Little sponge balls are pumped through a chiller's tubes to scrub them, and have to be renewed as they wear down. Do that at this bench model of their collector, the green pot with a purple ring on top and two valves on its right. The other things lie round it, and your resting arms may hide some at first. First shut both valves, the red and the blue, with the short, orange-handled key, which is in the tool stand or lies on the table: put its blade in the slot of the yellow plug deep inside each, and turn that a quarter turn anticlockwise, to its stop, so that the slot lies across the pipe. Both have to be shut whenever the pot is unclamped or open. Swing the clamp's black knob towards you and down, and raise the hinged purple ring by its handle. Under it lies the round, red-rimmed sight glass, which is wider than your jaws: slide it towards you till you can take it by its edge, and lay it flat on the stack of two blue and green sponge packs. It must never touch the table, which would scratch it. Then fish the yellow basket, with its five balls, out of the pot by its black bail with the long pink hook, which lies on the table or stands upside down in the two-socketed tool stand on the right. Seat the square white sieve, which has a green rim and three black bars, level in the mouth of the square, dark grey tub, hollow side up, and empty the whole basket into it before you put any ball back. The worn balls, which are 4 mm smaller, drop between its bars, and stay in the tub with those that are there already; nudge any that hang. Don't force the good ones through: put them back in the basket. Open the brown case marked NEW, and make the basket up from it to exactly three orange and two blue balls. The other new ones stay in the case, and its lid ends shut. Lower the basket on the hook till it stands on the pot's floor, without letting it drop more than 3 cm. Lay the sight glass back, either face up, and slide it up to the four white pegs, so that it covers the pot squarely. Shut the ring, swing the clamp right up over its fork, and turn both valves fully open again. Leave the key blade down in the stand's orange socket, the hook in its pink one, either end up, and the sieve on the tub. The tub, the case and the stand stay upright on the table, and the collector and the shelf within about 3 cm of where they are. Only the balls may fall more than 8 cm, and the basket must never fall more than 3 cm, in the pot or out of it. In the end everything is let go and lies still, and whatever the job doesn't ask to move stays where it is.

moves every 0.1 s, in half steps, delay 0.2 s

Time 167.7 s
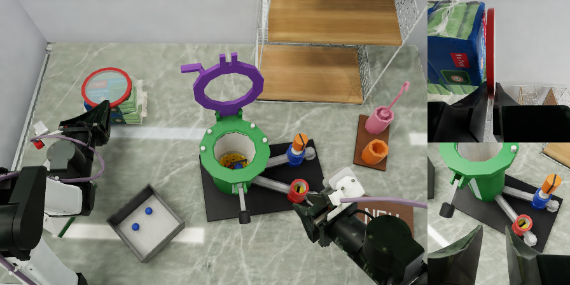C565 R534665299448535578583500555029 L425682364499505600500400505008

L502522496
L502516496
L502514494
L504514494
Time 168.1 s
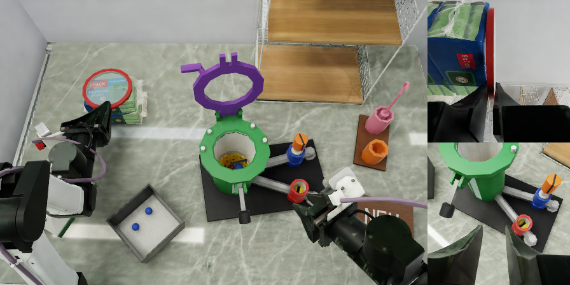C565 R534665299448535578583500555029 L425684364499505600500400505008

L504514494
L504514494
L504514494
L502514494
L502514494
